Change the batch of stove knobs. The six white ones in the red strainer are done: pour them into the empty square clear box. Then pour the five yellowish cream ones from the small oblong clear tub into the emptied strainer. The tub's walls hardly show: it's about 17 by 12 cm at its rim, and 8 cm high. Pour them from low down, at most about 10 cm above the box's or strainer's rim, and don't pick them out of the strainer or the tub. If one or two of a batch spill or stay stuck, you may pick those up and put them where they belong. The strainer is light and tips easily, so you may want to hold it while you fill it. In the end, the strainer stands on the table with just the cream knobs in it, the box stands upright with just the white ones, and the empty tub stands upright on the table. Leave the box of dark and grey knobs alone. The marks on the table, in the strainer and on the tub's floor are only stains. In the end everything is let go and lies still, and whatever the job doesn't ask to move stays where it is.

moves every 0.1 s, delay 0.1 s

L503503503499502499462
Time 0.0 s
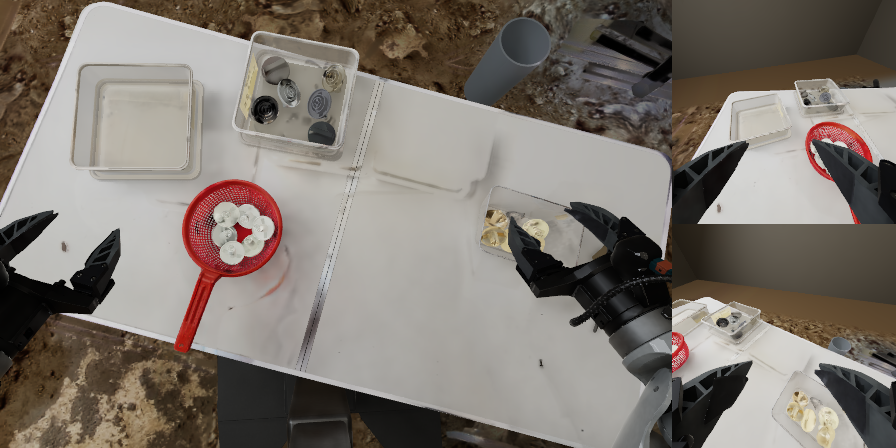C582 R575622270476557578596501529080e570611149 L428625267521558578596501473079e436610143

L507506505499504499462
L514513512497508497476
L520519517495512496494
L526527523494516495500
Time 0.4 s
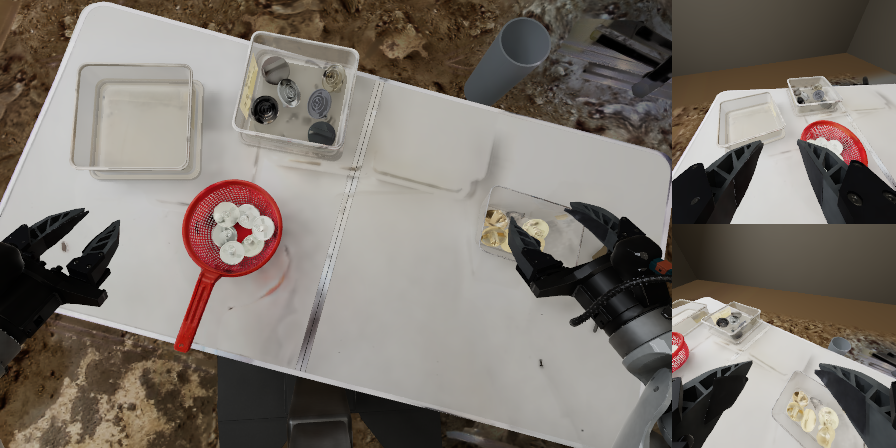C582 R575622270476557578596501529080e570611149 L432628270530560574593497465041e432610148

L531533527493518494500
L529535526493517494500
L526533522494515495500
L519528516495512496500
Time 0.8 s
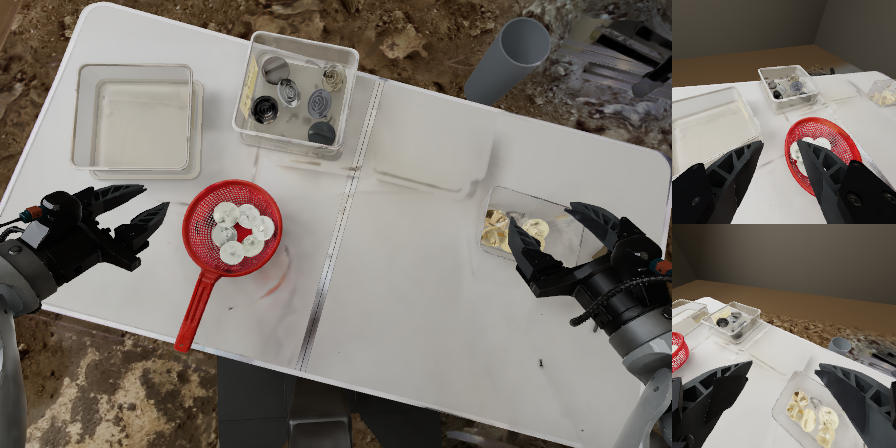C582 R575622270476557578596501529080e570611149 L444642279551563558582486444041e422611163

L515523512496509497500
L509516508498506498500
L506510505499504498500
L502504502
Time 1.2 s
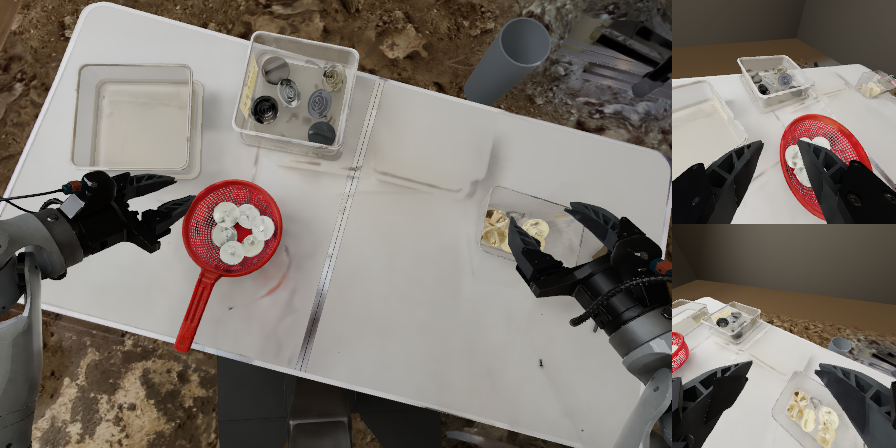C582 R575622270476557578596501529080e570611149 L450650283560563549574480435041e419611173

hold
hold
hold
L502503501
L503507501
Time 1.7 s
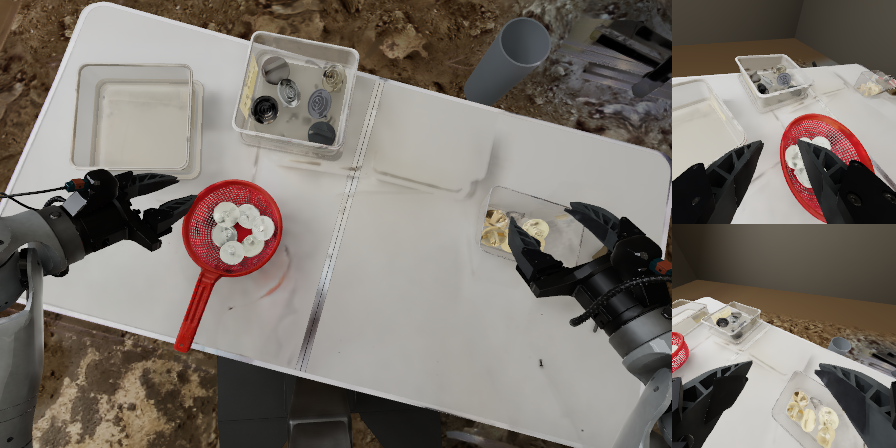C582 R575622270476557578596501529080e570611149 L450651284561563548573479435041e419611174

L506515501
L509521502
L511523502
L510521502
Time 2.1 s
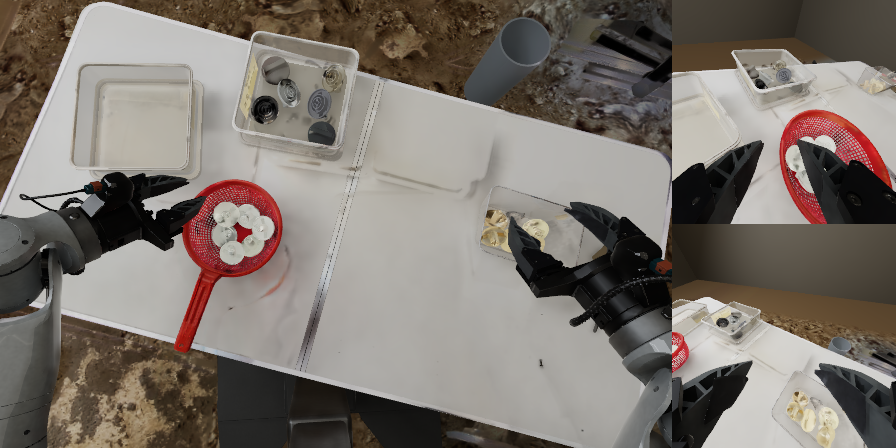C582 R575622270476557578596501529080e570611149 L453657284561563548573479435041e421612174

L508517502
L506514502
L504509502
L503506501
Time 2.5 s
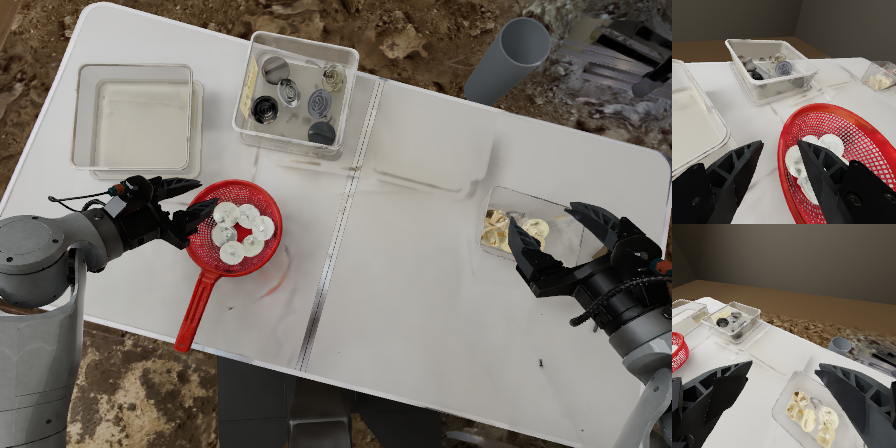C582 R575622270476557578596501529080e570611149 L455664285561563548573479435041e424613175

L501503501
hold
hold
hold
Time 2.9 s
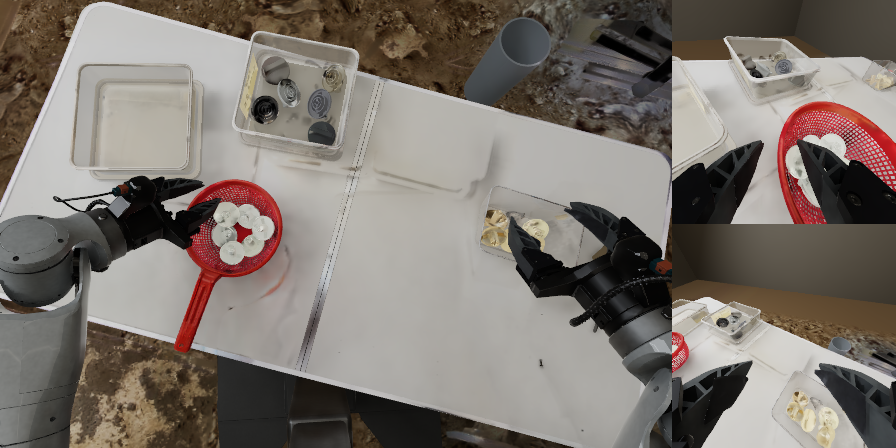C582 R575622270476557578596501529080e570611149 L456665285561563548573479435041e424613176

R500500500500500500462 L501500500500500501460
R500500500500500500462 L501500500500500501460
R500500500500500500476 L501499500500500500474
R500500500500500500495 L500500500500500500494
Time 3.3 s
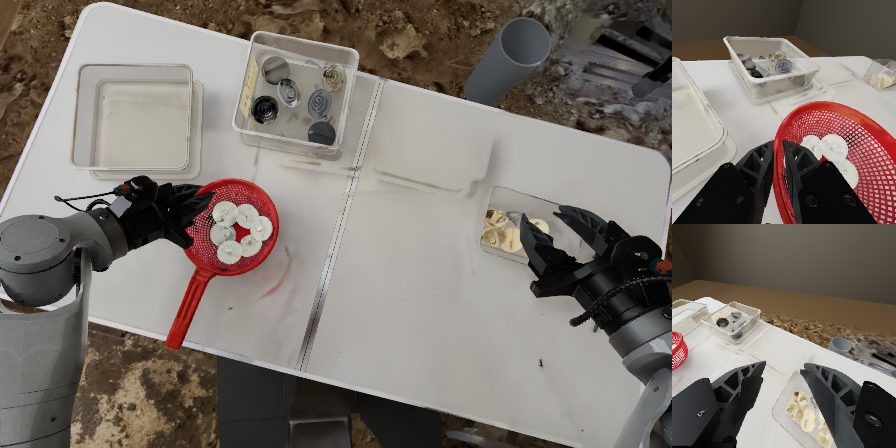C582 R575622270476557578596501529045e570611149 L456665285561564548573480435005e424613176

hold
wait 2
L499495500
L499490501
L495478504
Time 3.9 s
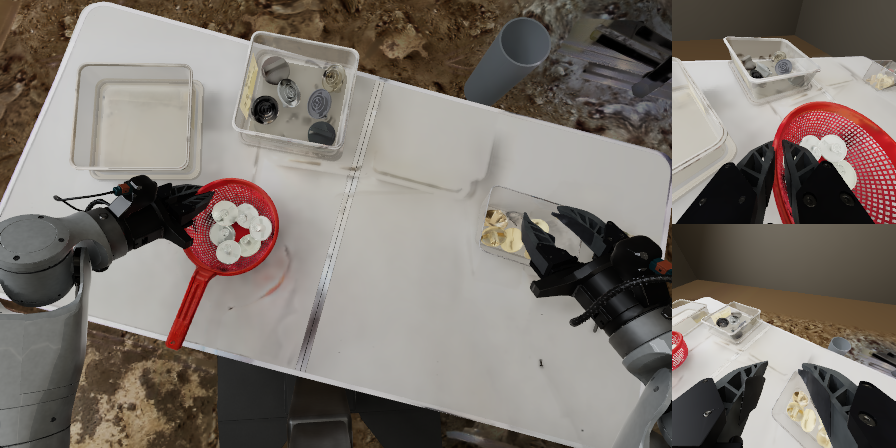C582 R575622270476557578596501529042e570611149 L456664285561564548573479435005e424613176

L492469506500499499496
L479460516501497500496
L470458523501495500496
L457460532503492502496
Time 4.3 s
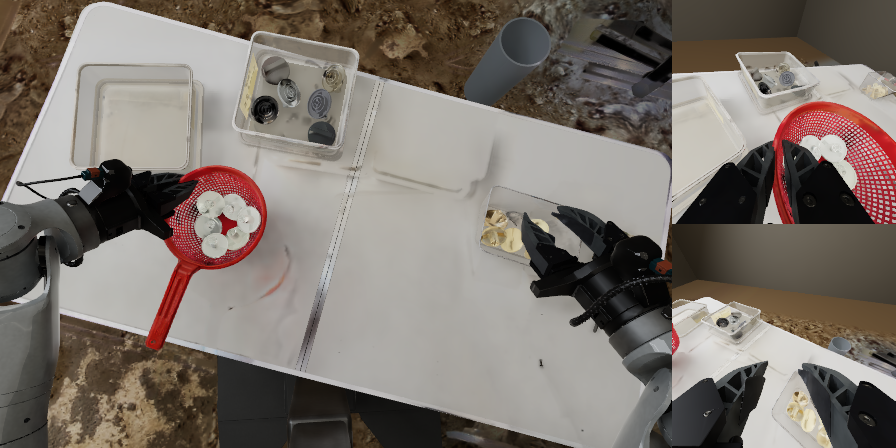C582 R575622270476557578596501529042e570611149 L450652289559564549575478437005e420611179

L450465536503491503496
R506503499500502501500 L445471538505490506496
R512506498499505502500 L444474539508490510496
R528513495498510504500 L446477539511491513496
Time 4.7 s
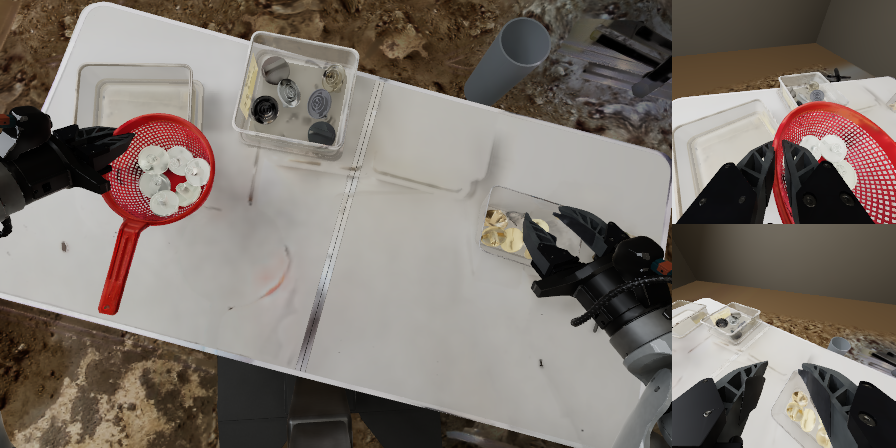C582 R577623270477557579596502527042e569611149 L430639304548565560584487447004e415607188

R540519493498514505500 L448478539512492516496
R554528491497518507500 L450482537511492518496
R559532490497520508500 L451484537511492518496
R557535491497521508500 L457489534510492518496
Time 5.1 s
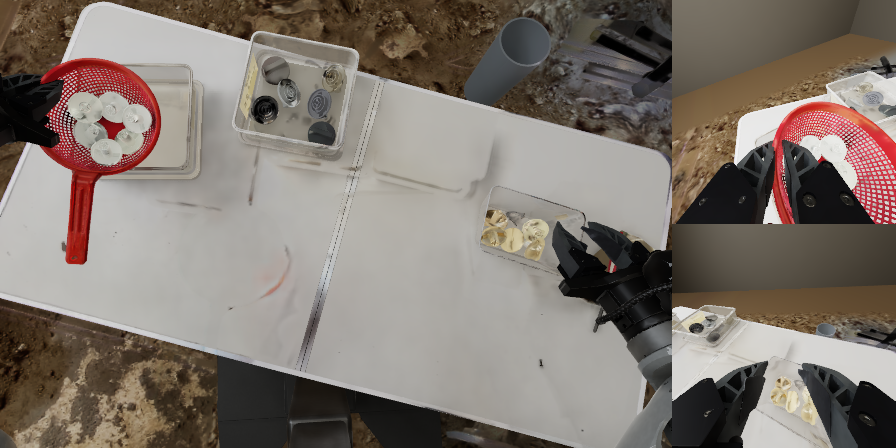C582 R594632267489559580599510506042e564612150 L408632320523562575589517458004e413604195

R550536493497520508500 L460492531509492518496
R538533497497516507500 L472496525507494515496
R528529500498513506500 L478498520506495512496
R517520501499509504500 L487499513504497508496
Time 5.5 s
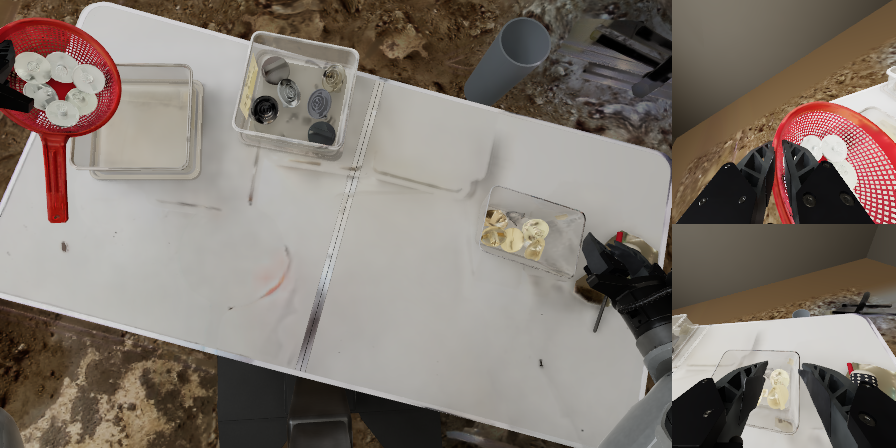C582 R613646264504562578596520480042e560615155 L392629332500555584586543472004e414602201

R509512502500506502500 L493500508502498505496
R504505502500503501500 L497499504501500503496
R501502500 L500499502
L500498501
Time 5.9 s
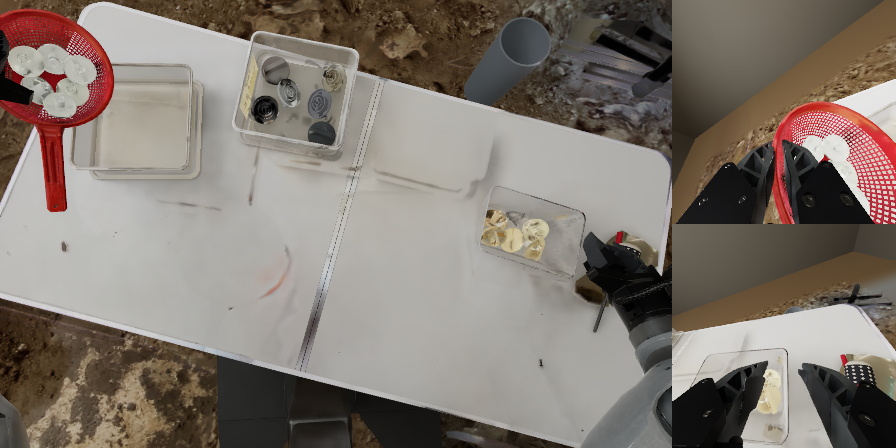C582 R616651264507563578594523473042e558616158 L389629334494553585583549475004e415602202

L499497501
L499498501
L499498501
hold
hold
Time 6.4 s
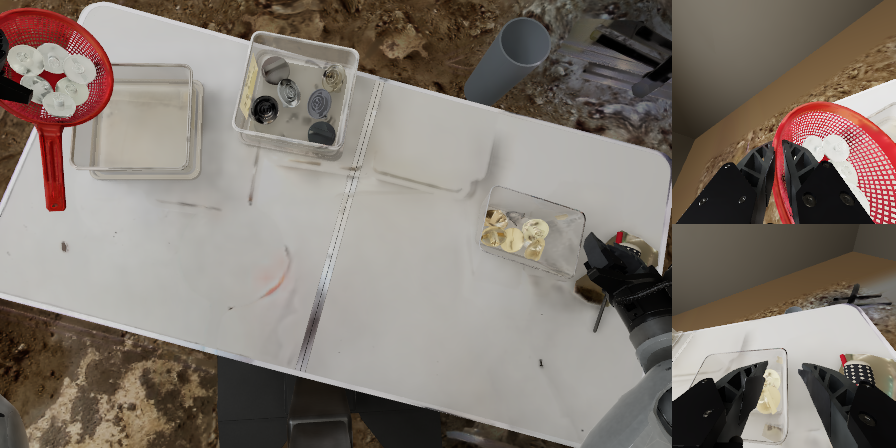C582 R616651264507563578594522473042e558616159 L389629335494552585583550475004e415602202

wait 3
R500501501 L502498499501500503496
R500503502 L504497498502500506496
R499507505 L511495496505499512496
R497511507 L516493494507499517496
R496515509 L523494491507500520496
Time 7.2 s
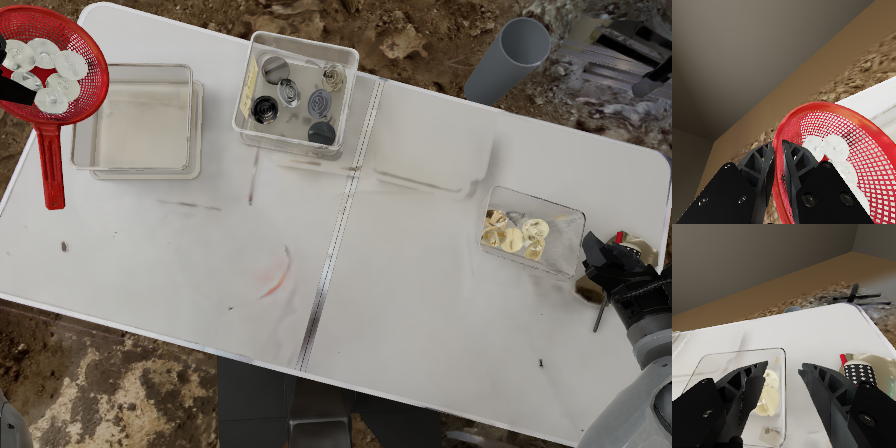C582 R617653265508563577594522473042e558616159 L390626334486546588575563480004e416604199

R496517510 L523493489508499522496
R496517509 L527494489508500522496
R496515508 L529495489508500522496
R497513506 L530495489508499523496
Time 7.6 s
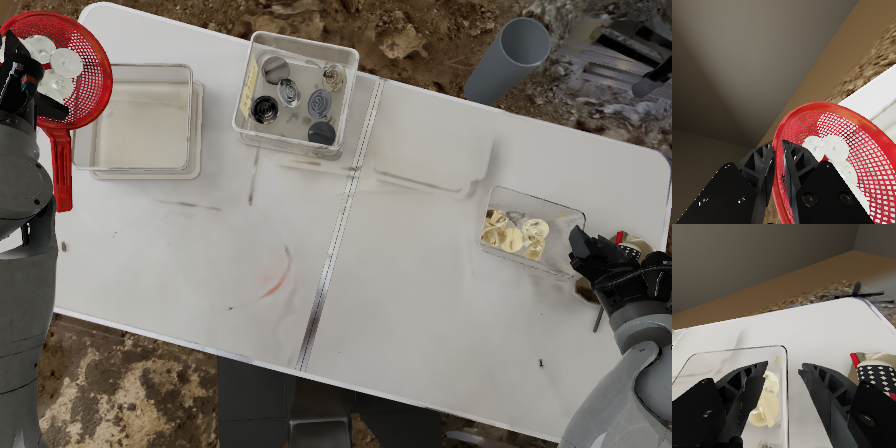C582 R616659268508563577594522473042e557617162 L399622330472527592550586491004e419609190

R497511506 L532497488508499523496
R497509505 L532499489507500523496
R497508504 L531501489507499522496
R498505503 L530505489507499522496
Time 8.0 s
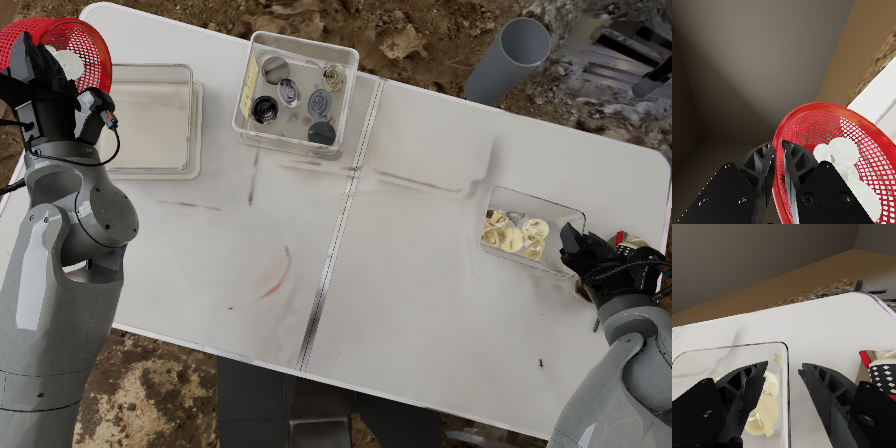C582 R615663270508563577594522473042e557617164 L410618326464502593516599504004e423612186

R498503503 L531509490506499523496
R499501502 L530513490506498523496
L530515491506499523496
L527518492506499523496
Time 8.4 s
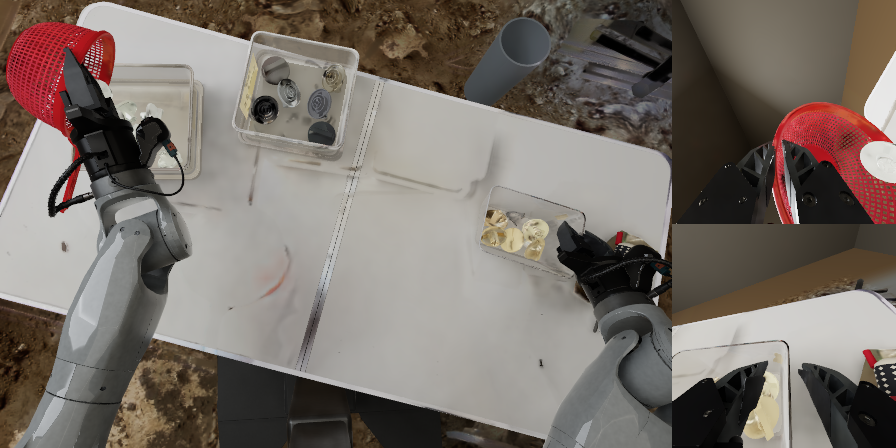C582 R615665271507563577593523473042e557618164 L423620321466478592481597516004e428614187

L524519493506498522496
L520519495504498518496
L515517497503499515496
L509512498502499510496
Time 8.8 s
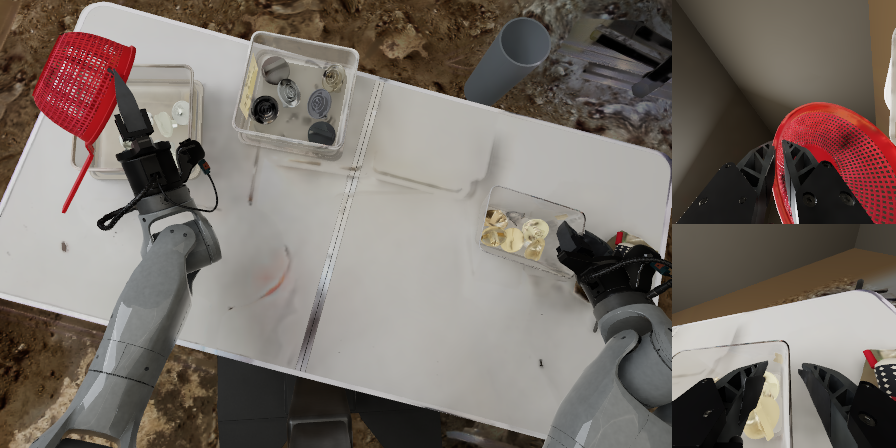C582 R615665271507563577594523473042e557618164 L432626318474461588453585524004e435615191

L505509499501499506496
L503503499
Le506502499
Le505502498
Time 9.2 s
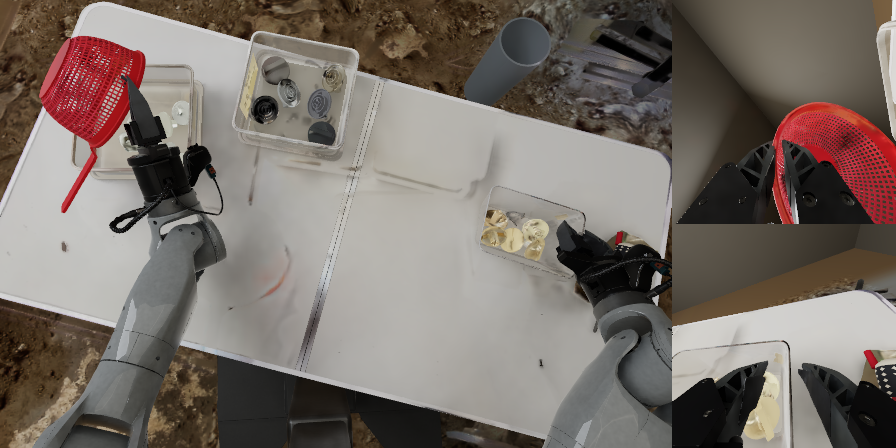C582 R615665271507563577594523473042e557618164 L435628318477457587446580525004e438615194

L498502499
L499502499
L499502499
hold
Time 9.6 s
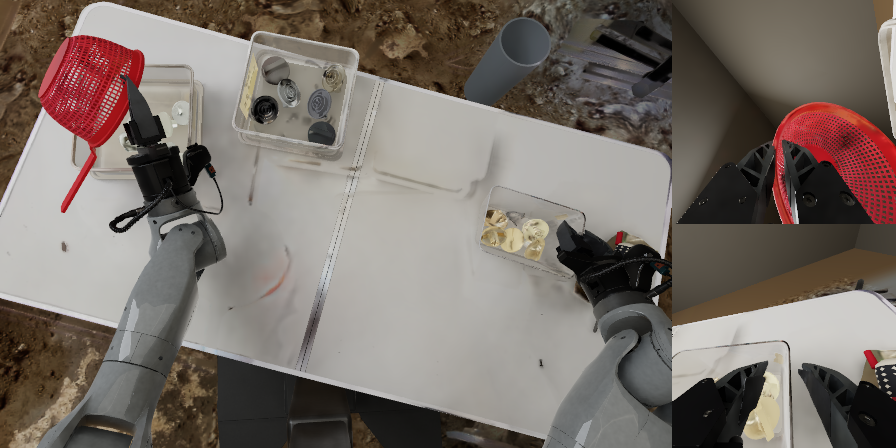C582 R615665271507563577594523473042e557618164 L434628318477457587446580525004e439616194

hold
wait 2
R500500500500500500460 L502498500499500498496
R500500500500500500460 L503496500499501496496
R500500500500500500474 L508489499498503490496
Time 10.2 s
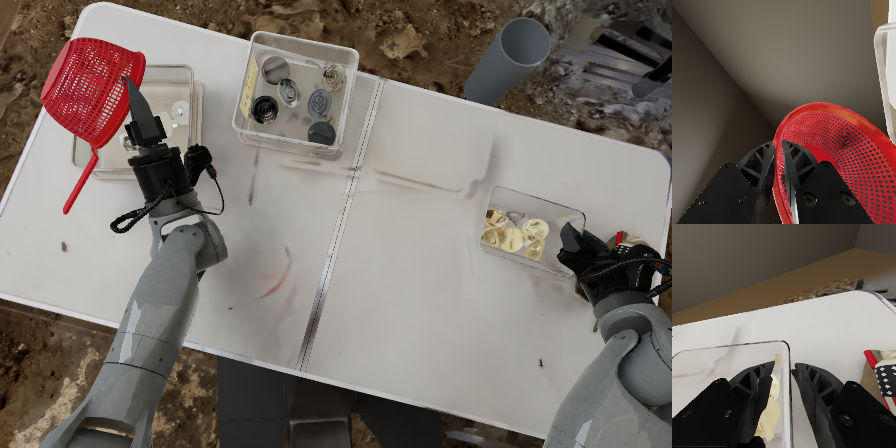C582 R615665271507563577594523473017e557618164 L435628318476459588448582524004e439616193

R500500500500500500495 L510486498496504485496
L521479496494507479496
L527477495491508473496
L536475495490509469496e502503475
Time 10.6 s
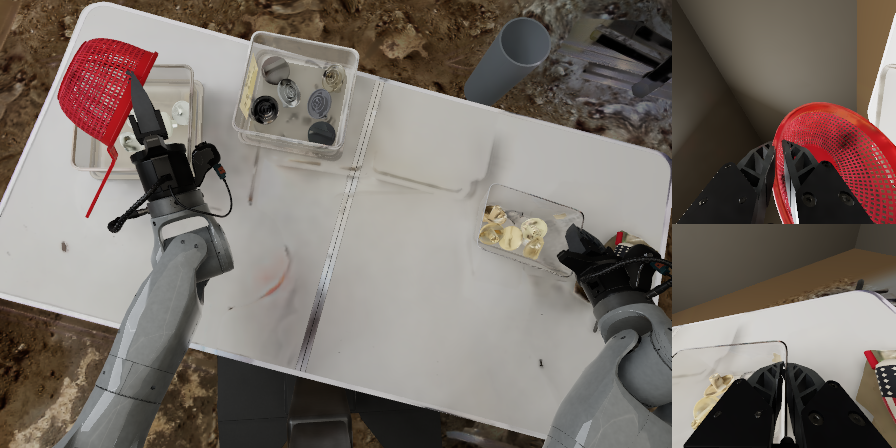C582 R615665271507563578594523473004e557618164 L439624317472475593472595517004e436617185

L541476496489509468496e508503483
L543481497487508468496
L546484499486509469496
L548489500486509470497
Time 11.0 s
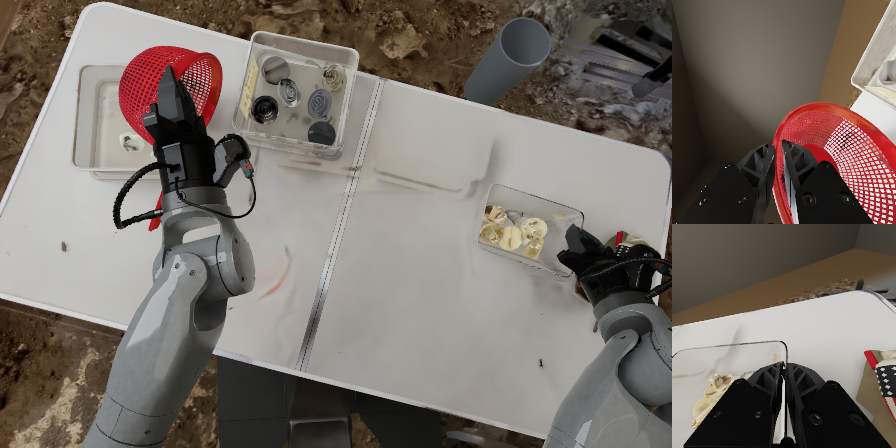C582 R615665271507563578594523473004e557618164 L456619316480508598520598496004e438618180

L547492502486508472497
L548498504485507473497
L549501506484507473497
L550507506483507474497
